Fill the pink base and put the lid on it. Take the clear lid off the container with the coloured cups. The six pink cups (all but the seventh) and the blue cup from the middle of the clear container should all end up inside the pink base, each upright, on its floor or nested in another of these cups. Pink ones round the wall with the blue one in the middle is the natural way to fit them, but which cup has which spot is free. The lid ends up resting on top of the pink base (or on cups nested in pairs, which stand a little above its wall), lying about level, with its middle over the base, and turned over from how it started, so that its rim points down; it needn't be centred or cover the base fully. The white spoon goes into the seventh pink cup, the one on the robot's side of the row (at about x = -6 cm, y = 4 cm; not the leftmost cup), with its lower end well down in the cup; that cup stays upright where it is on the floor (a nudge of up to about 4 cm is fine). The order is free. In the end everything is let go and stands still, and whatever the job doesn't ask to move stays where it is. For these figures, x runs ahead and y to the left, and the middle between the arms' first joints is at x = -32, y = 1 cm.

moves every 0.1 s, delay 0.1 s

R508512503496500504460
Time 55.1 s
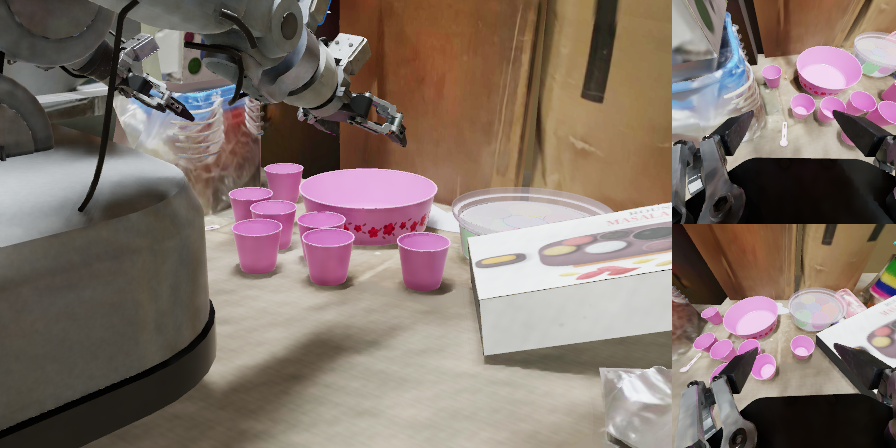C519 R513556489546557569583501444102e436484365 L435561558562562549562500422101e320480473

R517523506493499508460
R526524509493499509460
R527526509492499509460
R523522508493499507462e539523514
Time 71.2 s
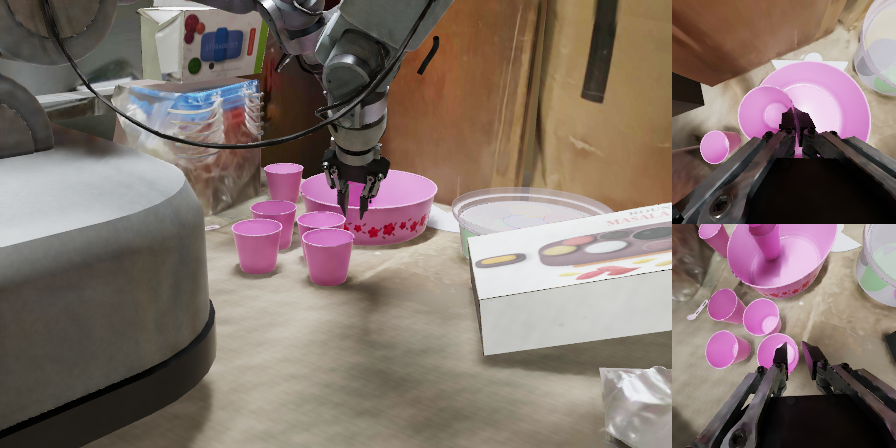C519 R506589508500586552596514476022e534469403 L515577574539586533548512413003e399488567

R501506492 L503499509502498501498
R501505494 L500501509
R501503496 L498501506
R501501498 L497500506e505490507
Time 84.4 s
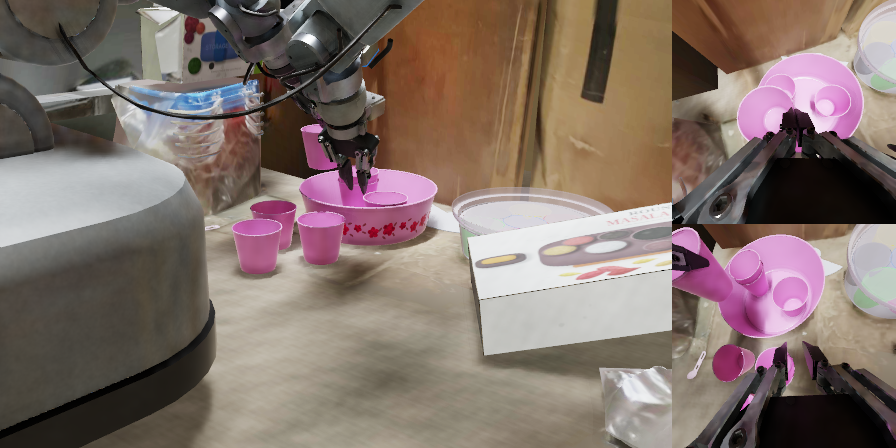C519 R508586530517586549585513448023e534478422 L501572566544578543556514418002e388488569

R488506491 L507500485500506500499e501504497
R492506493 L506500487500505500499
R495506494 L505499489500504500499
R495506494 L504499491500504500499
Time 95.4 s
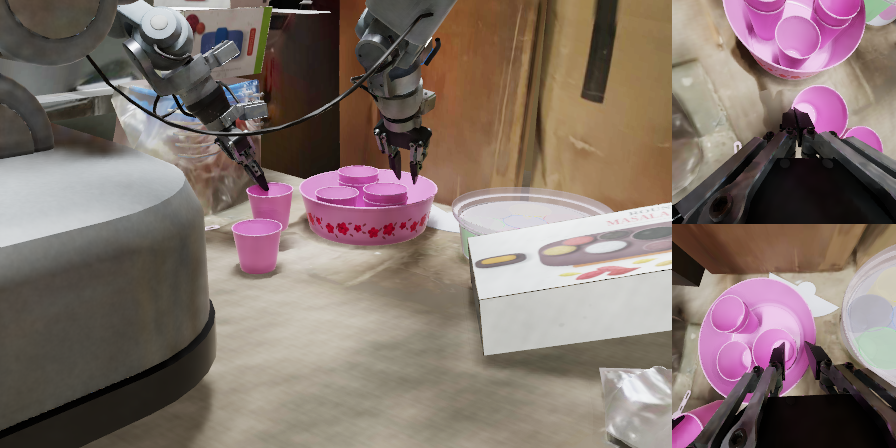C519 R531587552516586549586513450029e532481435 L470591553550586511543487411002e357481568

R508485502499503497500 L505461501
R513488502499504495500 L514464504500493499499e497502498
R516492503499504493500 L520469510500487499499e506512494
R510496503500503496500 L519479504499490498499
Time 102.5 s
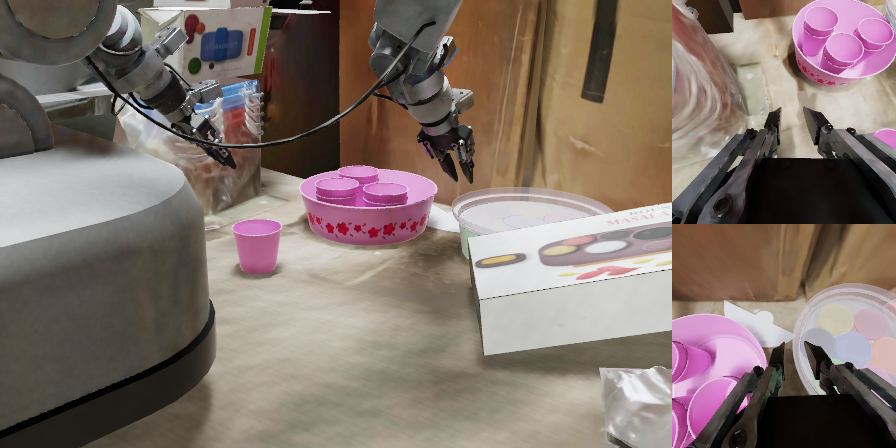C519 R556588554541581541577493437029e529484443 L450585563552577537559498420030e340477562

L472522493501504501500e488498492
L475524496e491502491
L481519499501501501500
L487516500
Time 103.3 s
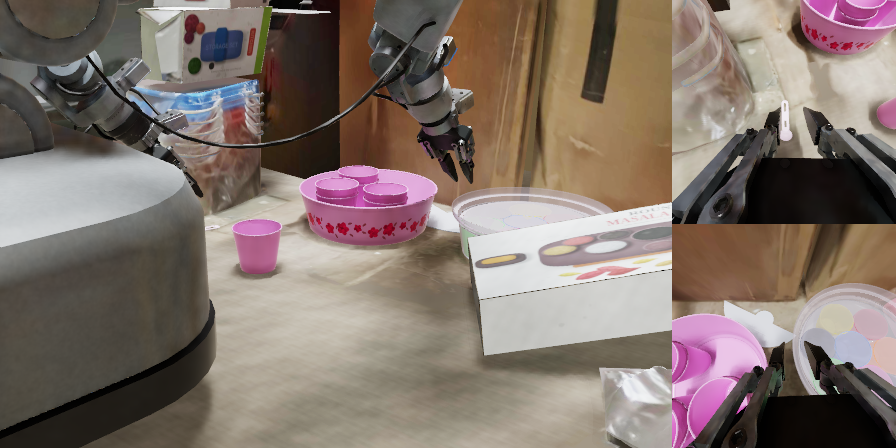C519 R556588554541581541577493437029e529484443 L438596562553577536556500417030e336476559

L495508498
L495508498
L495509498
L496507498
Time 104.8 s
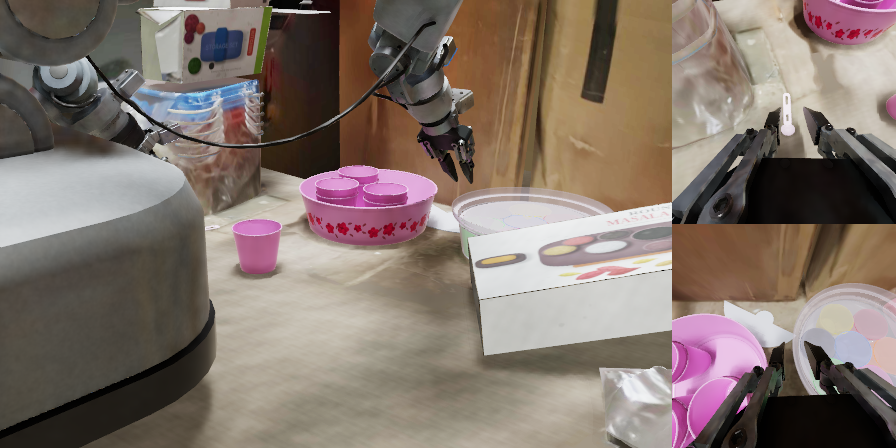C519 R556588554541581541577493437029e529484443 L436601561553577536556500417030e337479558

L495522503500497500500
L495514504
L497512502
L499511502
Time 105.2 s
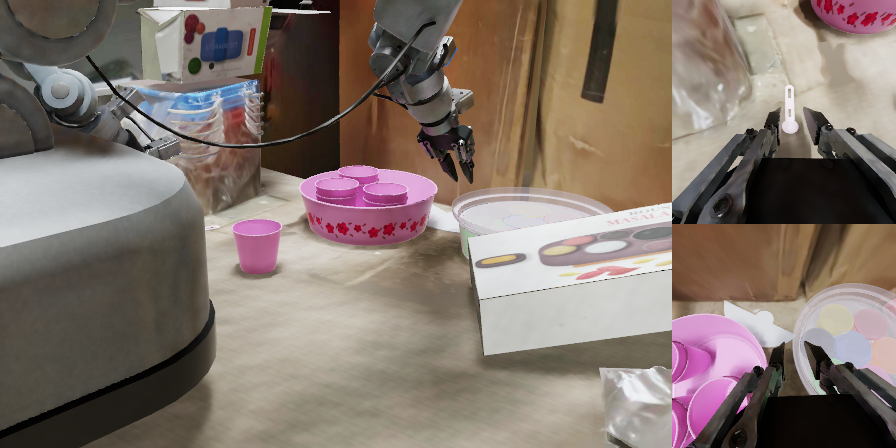C519 R556588554541581541577493437029e529484443 L435608562552577537558500419030e339483555

L499511501
L499509501
L499508500
L499505501
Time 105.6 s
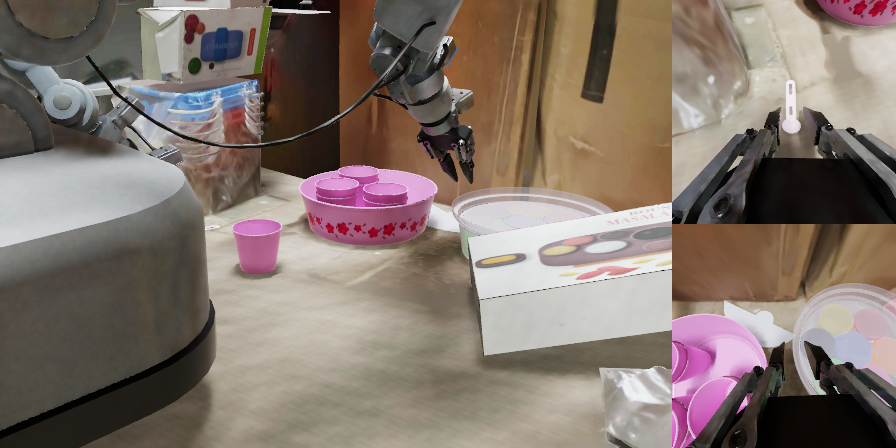C519 R556588554541581541577493437029e529484443 L435612562552577537558500419030e340485554

L500504500
L500504500
L500503500
L500503501
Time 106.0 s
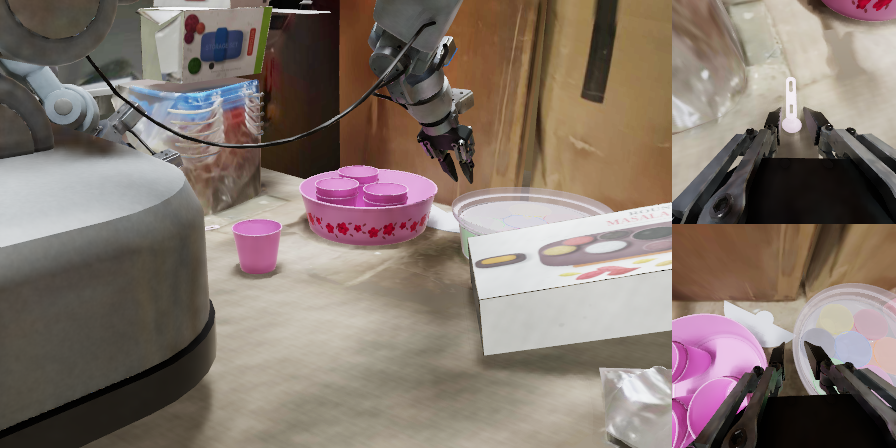C519 R556588554541581541577493437029e529484443 L435613562552577537559500419030e341486554

L500503501
L500503500
L499502500
L499502500
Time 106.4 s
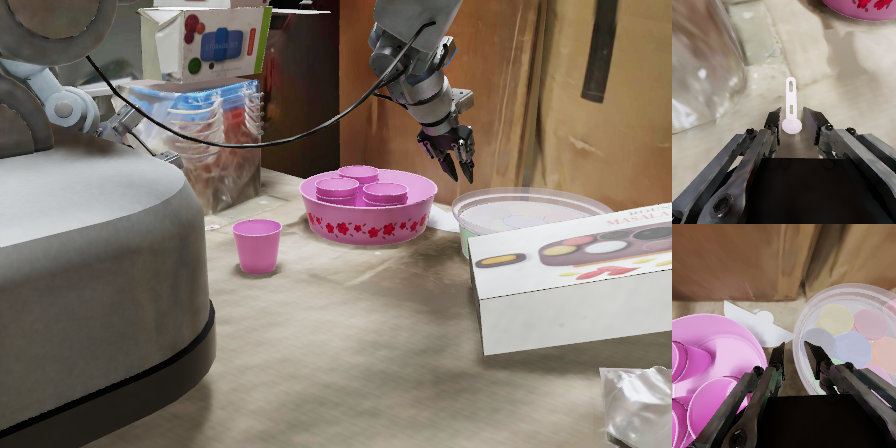C519 R556588554541581541577493437029e529484443 L436613562553576538558500419030e341486554

L498502500
L498502500
L498502500
L498502500
L498502500
L498502500
L498502500
L498502500
L498502500
L498502500
L498502500
L498502500500500501470
L498501500500500501470
L497501502500500501481
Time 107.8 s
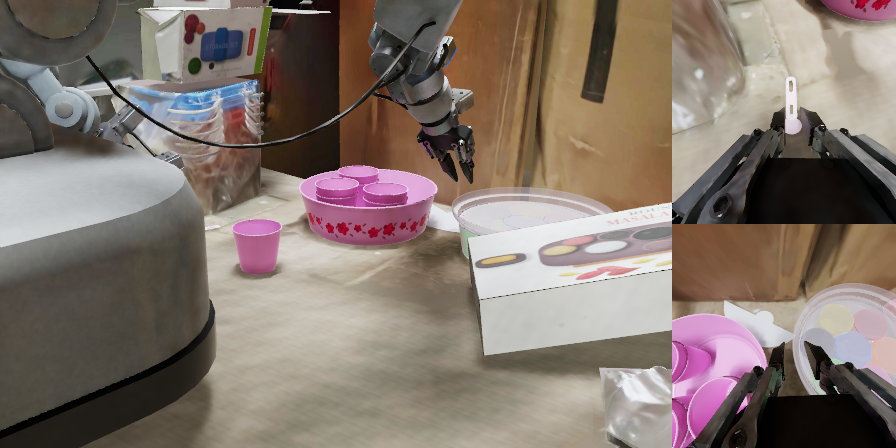C519 R556588554541581541577493437029e529484443 L436614561553576537558499419013e341486554

L497501502500500501488
L497500502500500501488
L498500501500500500488
L499484500
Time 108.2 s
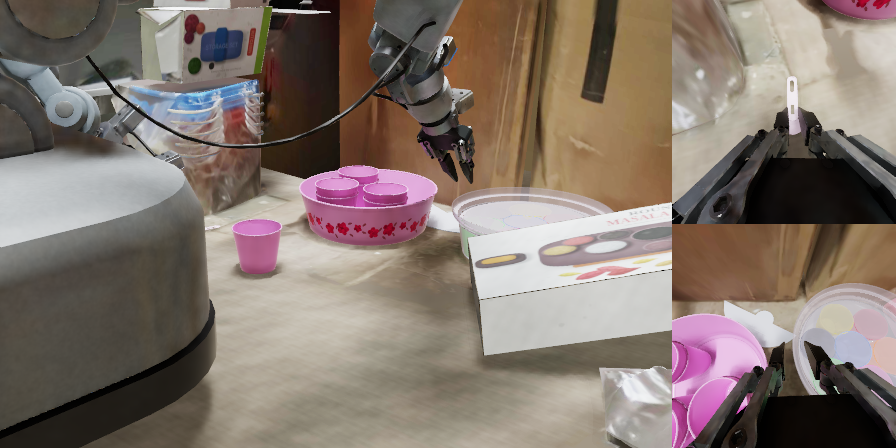C519 R556588554541581541577493437029e529484443 L435614562552577537558500419014e340485555

L500469498499500501490
L512454488496500503490
L523447480494500505490
L532444473493501506490
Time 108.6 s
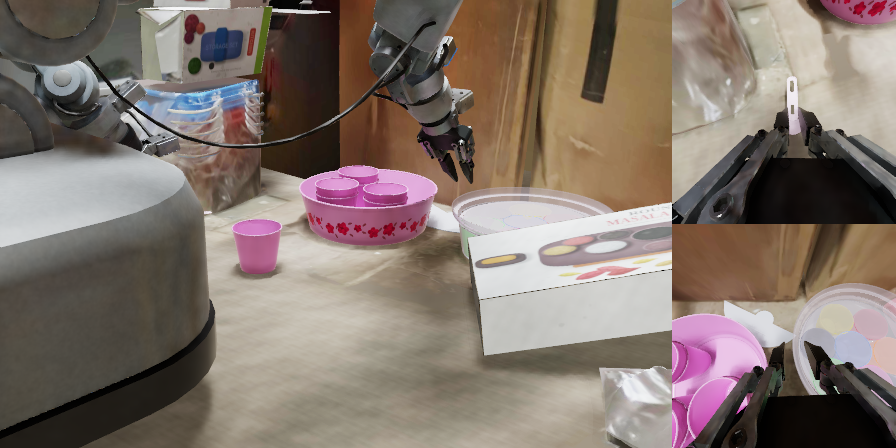C519 R556588554541581541577493437029e529484443 L434601559544583534559502419014e338480558

L534447470491501507490e504500504
L534459470491501507490e511512499
L534470472492500507490
L528479476493500506490
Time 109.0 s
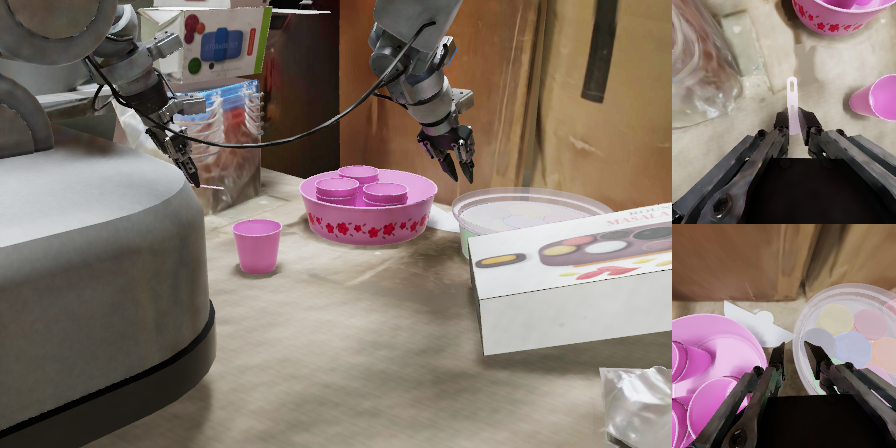C519 R556588554541581541577493437029e529484443 L442587547530593523559501419014e342481559

L529485478493500507490
L528491475492500510490
L527493481494500506490
L525496483495500506490
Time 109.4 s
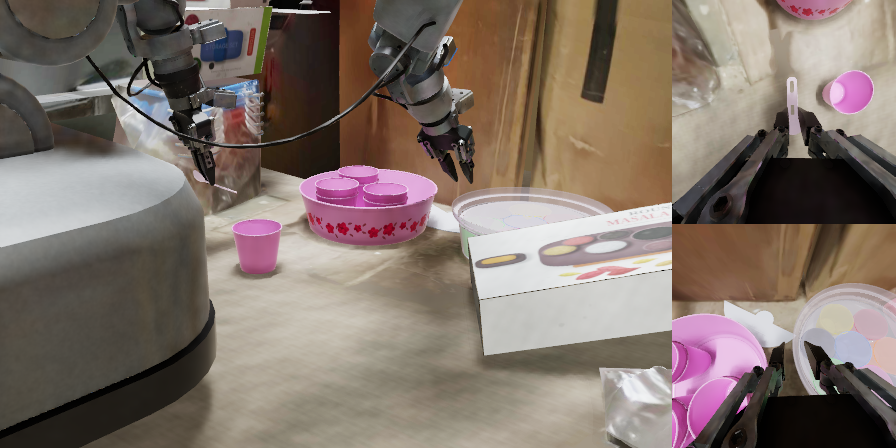C519 R556588554541581541577493437029e529484443 L451584536518598513558500419014e355491558

L523500477493500510490e549514506
L525498480494500507490e546506512
L521498489496500507490
L517500484495500508490
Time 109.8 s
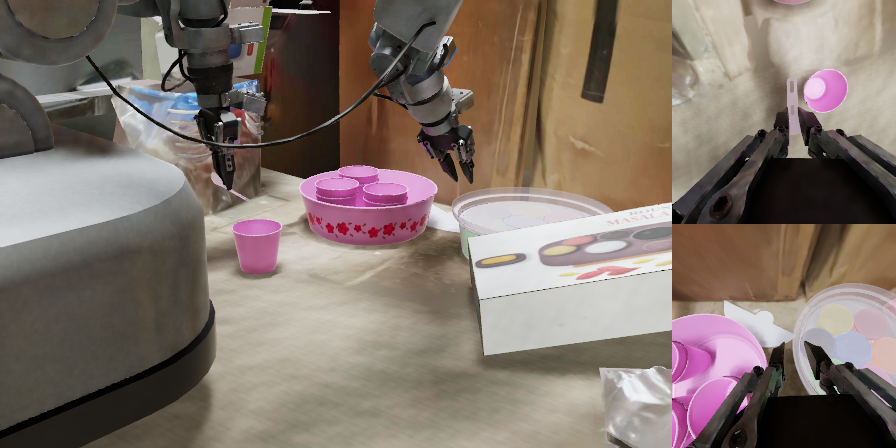C519 R556588554541581541577493437029e529484443 L457584528503600503558500419014e371495559

L520499484495500506490e539501506
L516499489496499505490e534493512
L513499494498500504490
L511500493498500503490
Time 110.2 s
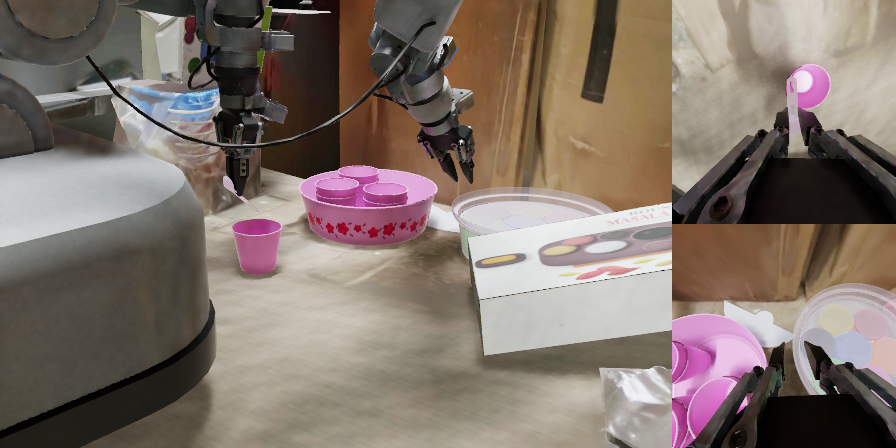C519 R556588554541581541577493437029e529484443 L462584522495600496558500419014e383496561

L509500493498500502490e521491509
L508499495498500502490e522486514
L508498498500500502490
L508499496499500502490
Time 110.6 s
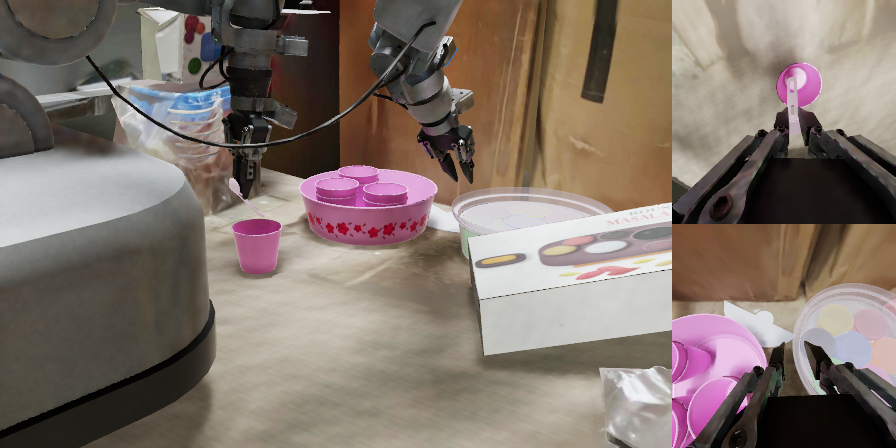C519 R556588554541581541577493437029e529484443 L464585519490599493558500419014e392492564

L507500493e519489509
L506499497499499501490e519484513
L505498501
L504499501
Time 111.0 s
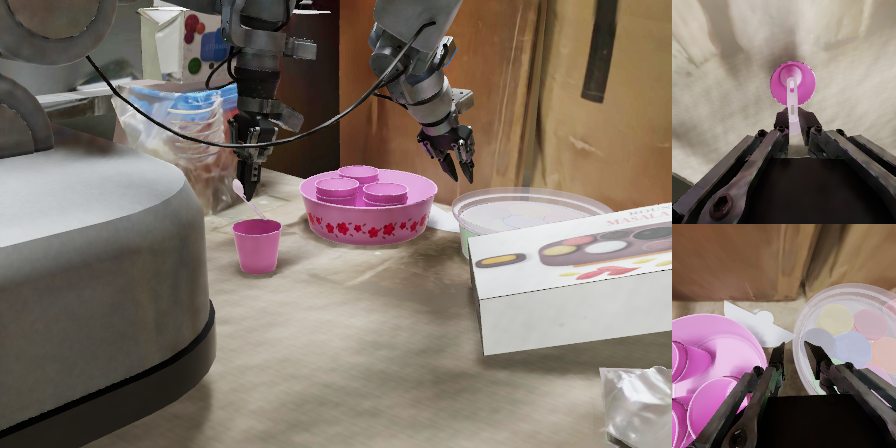C519 R556588554541581541577493437029e529484443 L466585517488599491559500419014e397490566

L503499499
L503499499
L503499499
L503499499
L502499499
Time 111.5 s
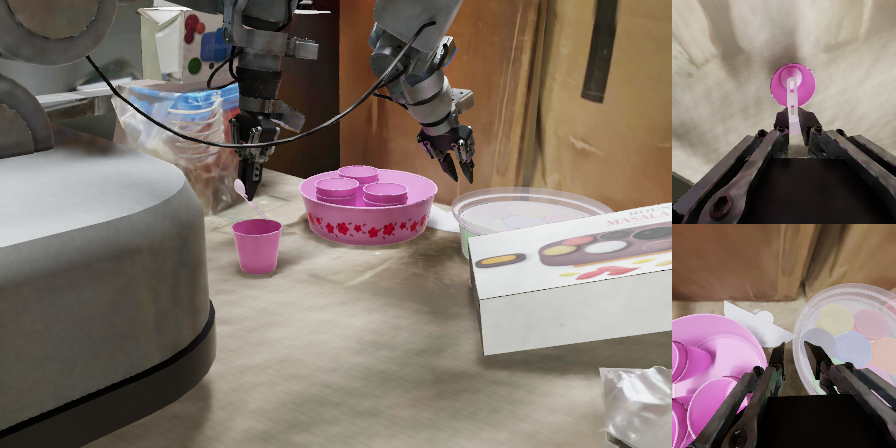C519 R556588554541581541577493437029e529484443 L466585517488599491559500419014e397489566

hold
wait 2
R500507499 L500513499
R500512499 L500524499
R500514498 L496528499e509498500
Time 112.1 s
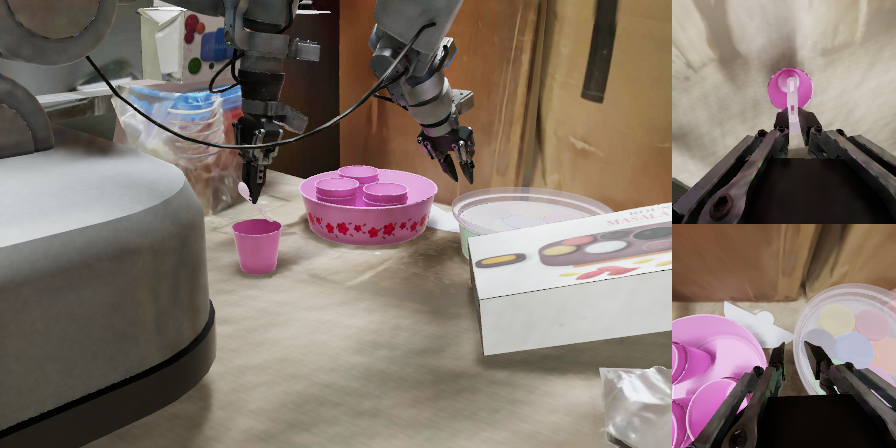C519 R556590555541581541577493437029e528484443 L467589517489599491559499419014e398489566

R500509498 L496518500e512491506
R500506499 L497513503
R500507499 L498514502
R499507499 L498515500
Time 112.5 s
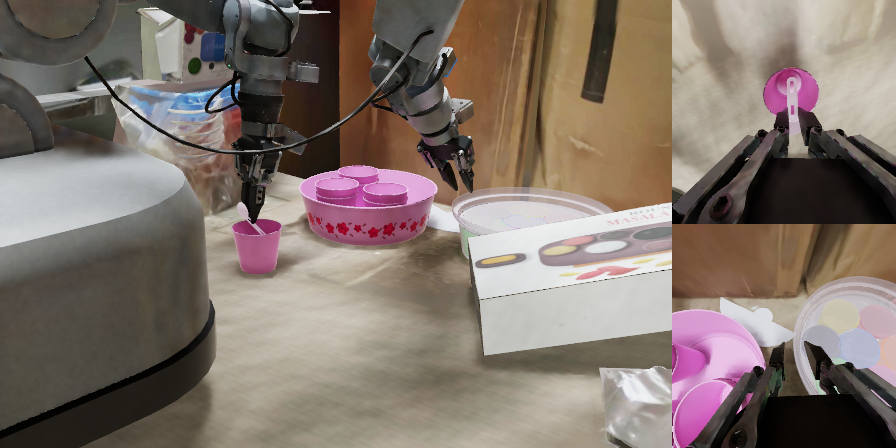C519 R556592555541581541577493437029e527485444 L467594516489599491559499419014e401488566

R500506498 L497513500e508495502
R500505499 L497510500e509493504
R500505499 L498508503
R500505499 L499508501500501500490
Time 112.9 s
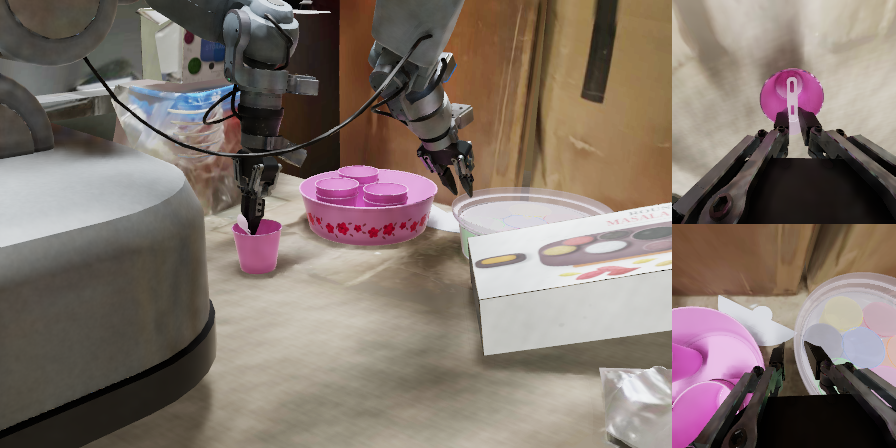C519 R556595554541581541577493437029e527486445 L466599516489599491559500419014e404488566

R499505499 L499509500
R499504499 L497509500
R499503499 L497505500e505498501
L498502500e504497502
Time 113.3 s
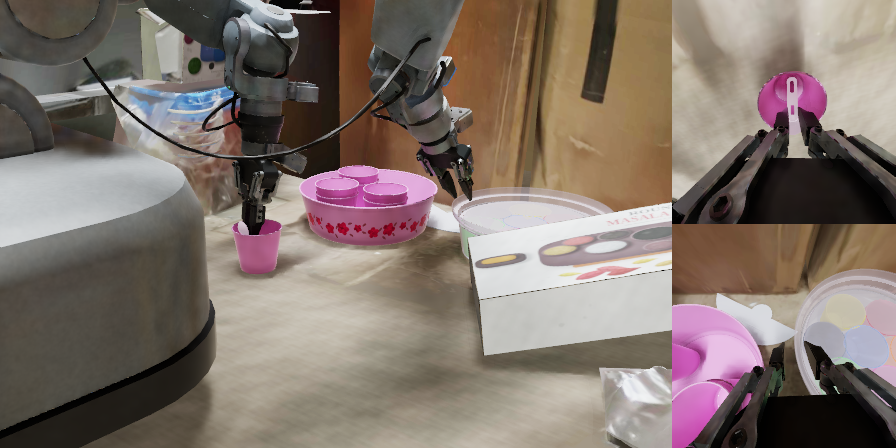C519 R556596554541581541577493437029e526486445 L466602516489599491558499419014e404488566

hold
hold
L498501501
L498501501
L499501500
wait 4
R500499500499500500471 L500500500500500500518
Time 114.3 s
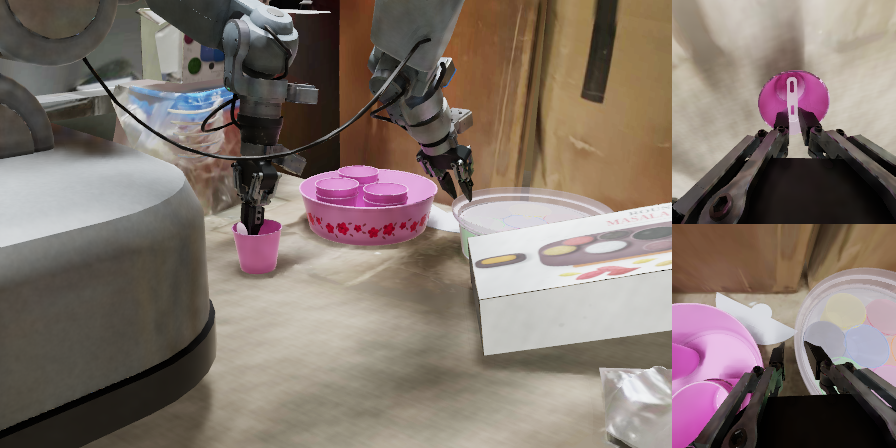C519 R556596554541581541577493437029e526487445 L466602516489599491558499419014e405487566

R500499500499500500471 L500500500500500500518
R501499501500500500481 L500500500500500500515
R501498500
R501498500 L500499500
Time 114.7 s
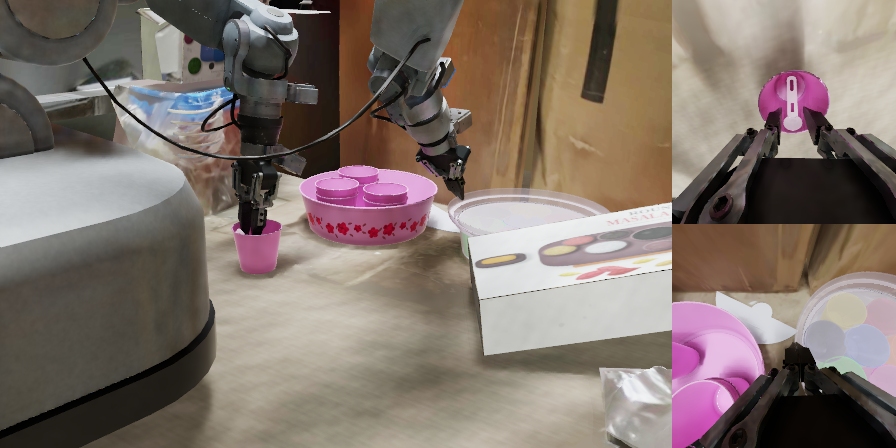C519 R555596554541582541577493437002e526486445 L466602516489599491558499419030e405487566

R501498500 Le505495503
R501482500 L500487500e503491507
R501466500 L501474501
R501448504 L503461500501500498500
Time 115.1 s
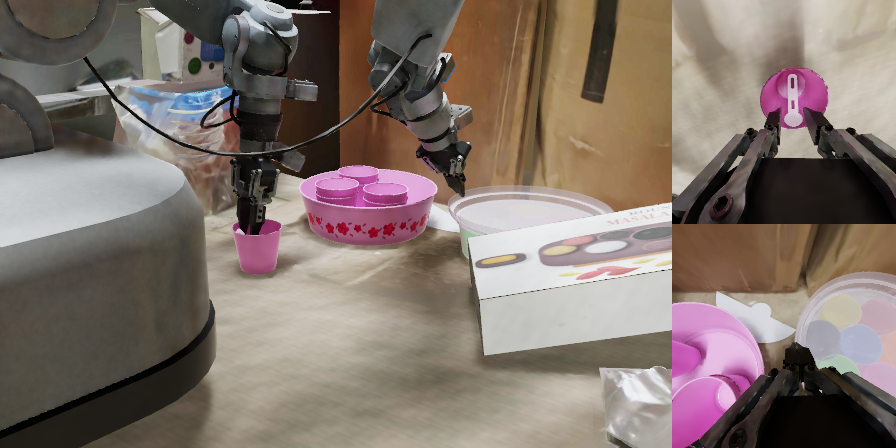C519 R556592553541582540577492437002e528485444 L465599516488599491558500419030e405485568

R497441505502499501499 L505454501501500497500
R493441505508501505499e511489471 L509452502502502492500
R491445504513504508499e507494464 L513454506505503488500
R488458499515505510499 L513460506506504487500
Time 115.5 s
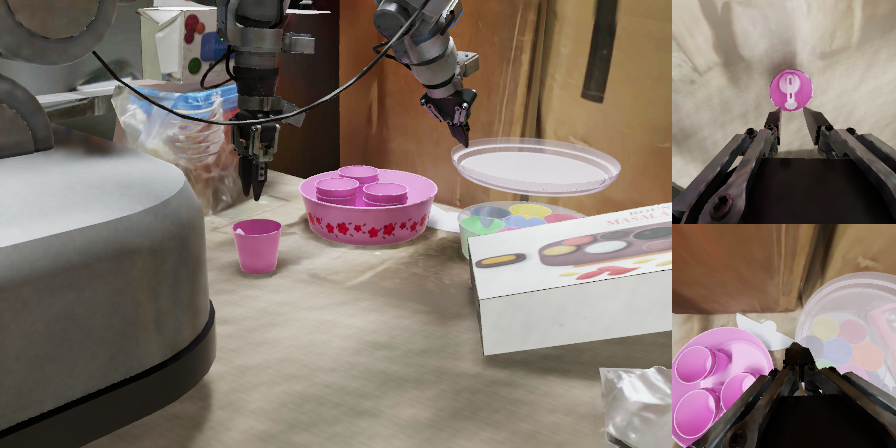C519 R555568554538581546575502434001e533479433 L468580519497600497557499418030e402478574

R487467499516505510499 L514465505506505486500e492480514
R487474498516505510499 L513470506506504486500e492481513
R487476498516505511499 L512472506506504486500
R488476498515505511499 L511474506506504487500
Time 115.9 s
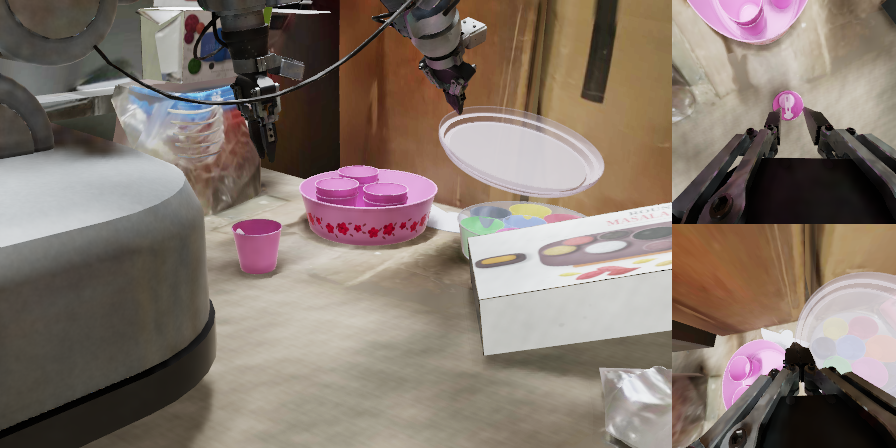C519 R551556553530573561568529432001e533478419 L475567522518598506552496415030e397472579

R489476497515505510499 L511474506506504487500
R489475498516505510499e490505471 L511473505505504486500
R488477497516505511499e489506472 L510473505505504487500
R489477497516506511499 L510474506506504487500
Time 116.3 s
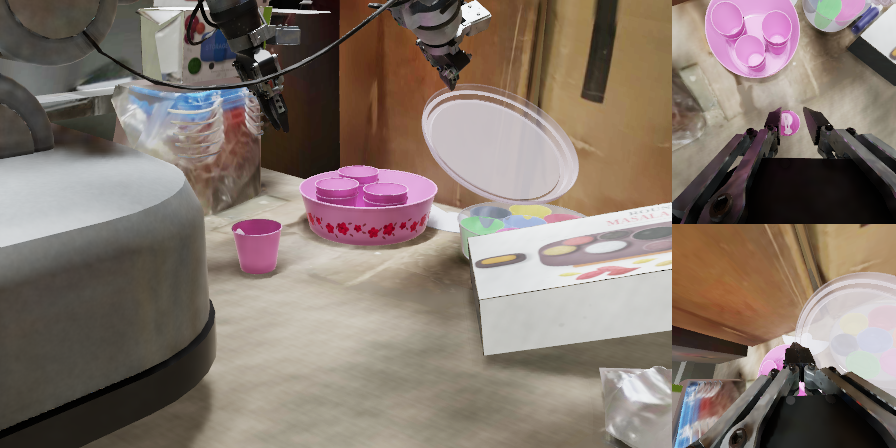C519 R547546553525562575556553437001e531478408 L480557526537592514546494412030e392469581

R490477496515506510499 L512474506506504486500
R489476497515505510499 L510475506506504487500
R489476497515505510499 L510474506506504487500
R489476497515505511499 L510474506506504487500
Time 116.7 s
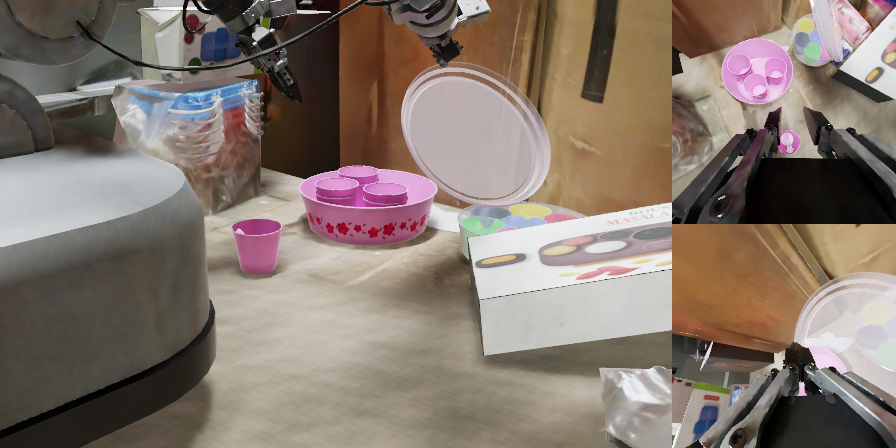C519 R544536552524547585542574447001e527479400 L487546530556580520540494409030e387466583

R489477497515505511499 L510475506506504487500
R490476496516506510499e484509484 L510475506506504487500
R490477496516506510499e483511485 L510476507506503487500
R488478497515505511499 L510476507506503487500e483500499
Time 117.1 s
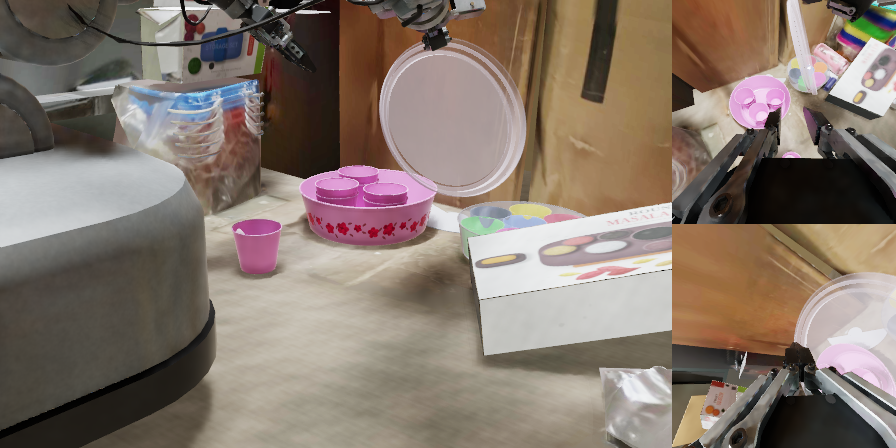C519 R540526551526531592526589463001e522481394 L492535533572565524535496406030e382464584

R489477497515505511499 L510476506506504487500e482500499
R490475497516505510499 L510476507505503488500
R489476497516506510499 L511476507505503488500
R490480497514505509499 L509479506505503489500
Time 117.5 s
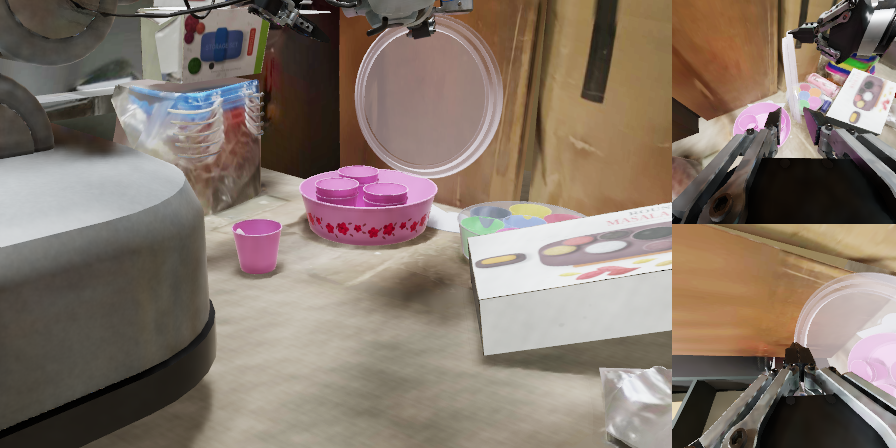C519 R537516550530514594510598483001e517485391 L497523536584547525529498404030e377463583

R490482498512504509499 L507484507505503491500
R496490498506502505499 L503493505503501495500
R497495500e492506498 L500500504e495502499
R500498500e494504499 Le496502499
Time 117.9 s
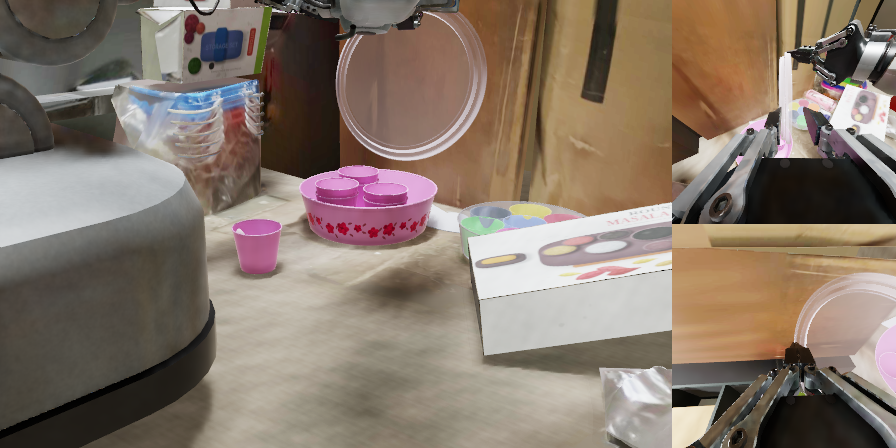C519 R535512550532507594502600492001e512489390 L499519537589539525527500404030e375463584

hold
hold
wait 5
L503508501498501505500
L506515503496501509500
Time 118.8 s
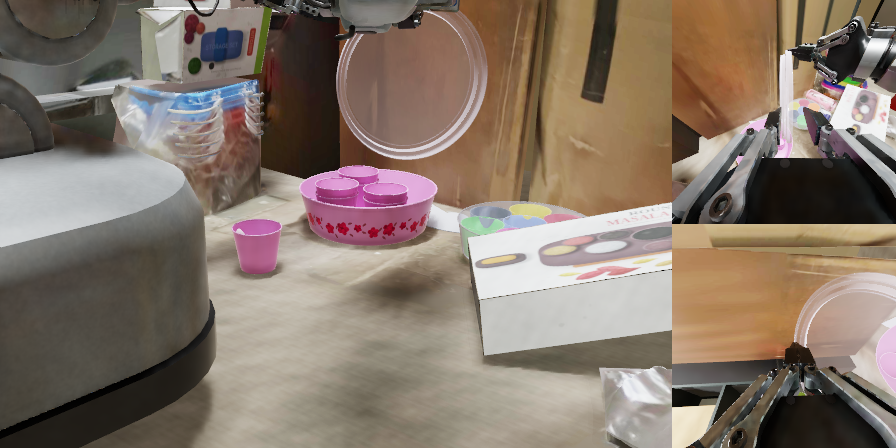C519 R534511550532506594502600493001e511489389 L499522537587543524527499404030e375463583

L507507504498500505500
L509503503499500502500
L508506501
L509504503
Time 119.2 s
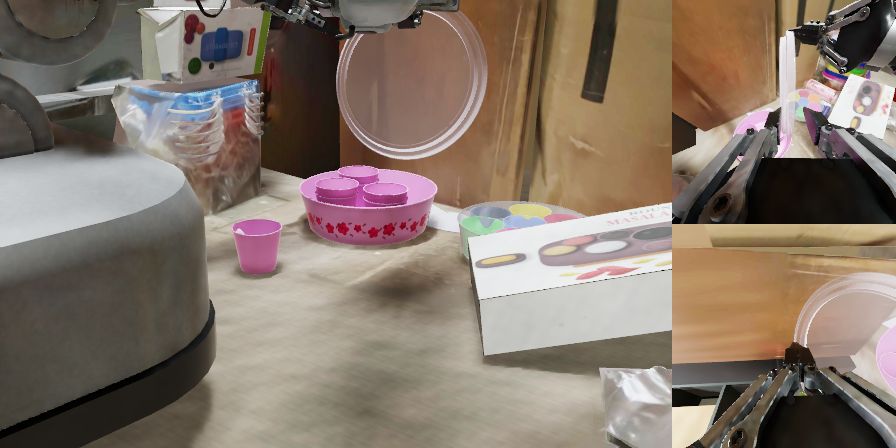C519 R534511550532506594502600493001e511489389 L502525539585548523527499404030e377462584

L507505501500500501500
L507505501
L507504501499500501500
L507504502
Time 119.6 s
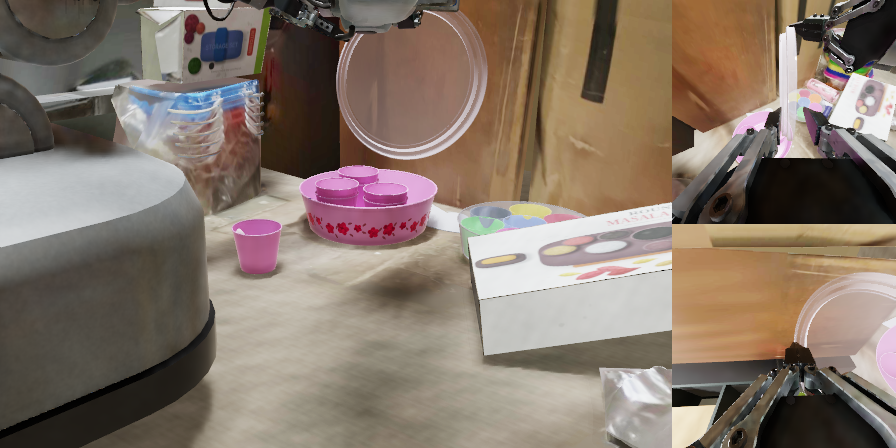C519 R534511550532506594502600493001e511489389 L504527540584550522527498404030e379463584

L506502501
L504502500
L502501499
hold
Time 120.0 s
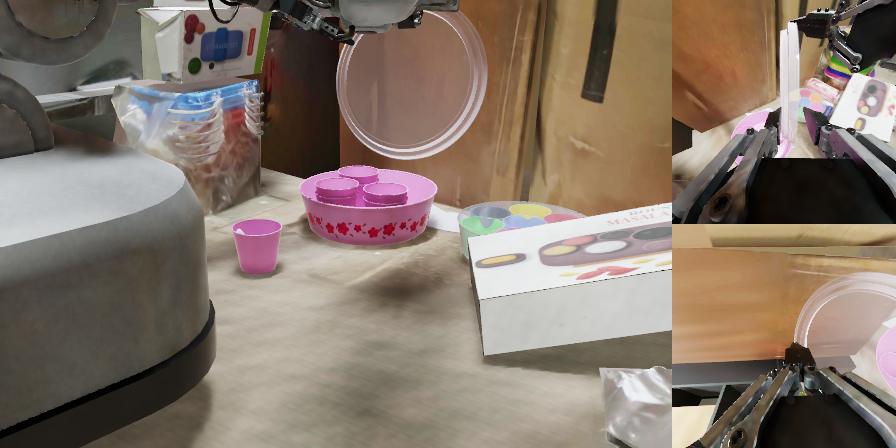C519 R534511550532506594502600493001e511489389 L506528540584550522527499404030e380463584

hold
hold
hold
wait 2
L500500500500500501470
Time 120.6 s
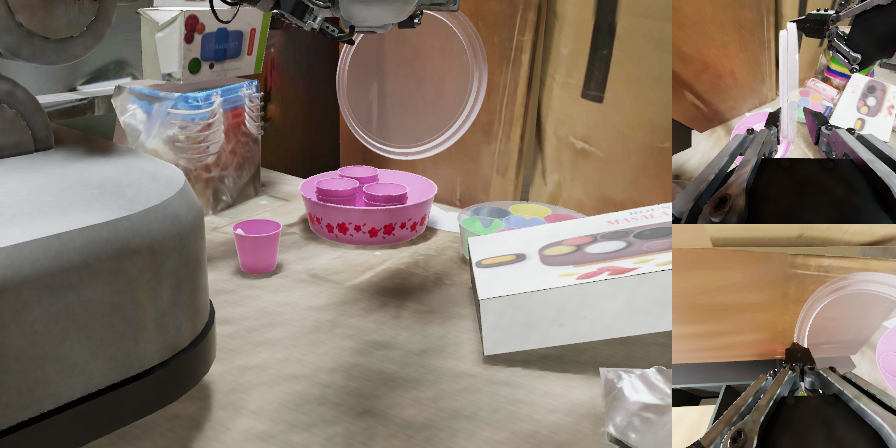C519 R534511550532506594502600493001e511489389 L506528540584550522527498404030e380463584

L500500500500500501470
L500498500500500500481
L500499499500501500489
L500499499500501500489
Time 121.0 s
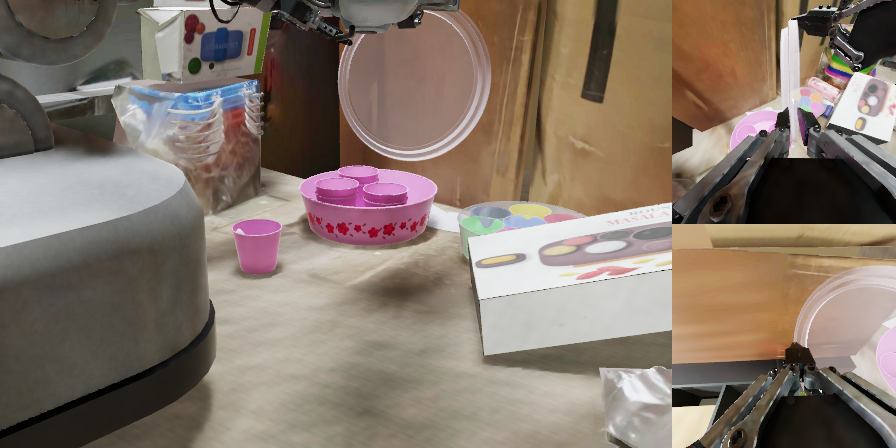C519 R534511550532506594502600493001e511489389 L506528540583550522527498404012e380463584

L500499499500500500490
hold
hold
hold
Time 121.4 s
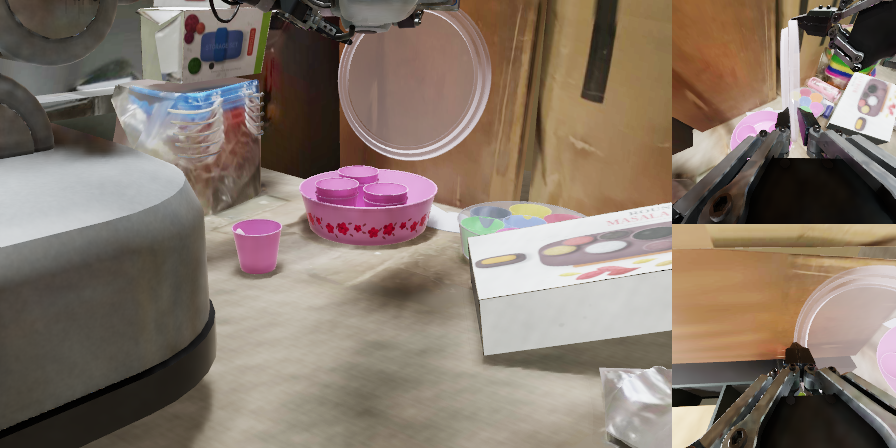C519 R534511550532506594502600493001e511489389 L506528541583550523527499404011e380463584

hold
R500501500500500500514
R500501499500500500513
R500500499500500500510
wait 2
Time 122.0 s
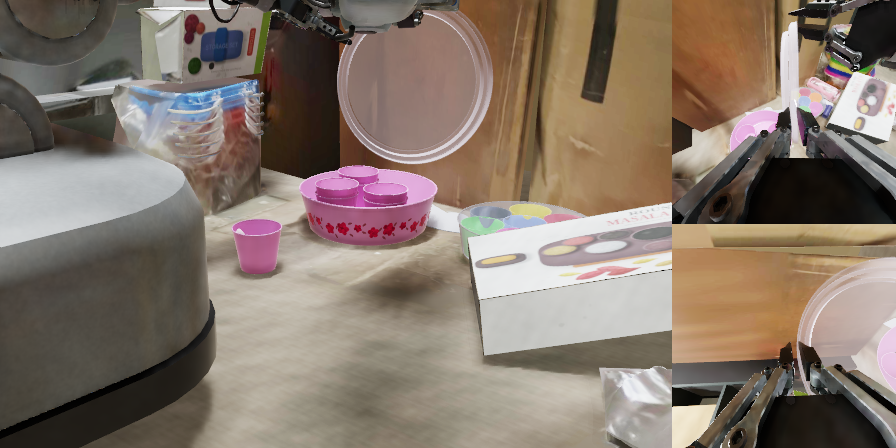C519 R534511550532506595502600493012e511489389 L506528540583551522527498404010e380463584

hold
R504501487 L500500501
R507501476 L499500501
R513509472495501499500
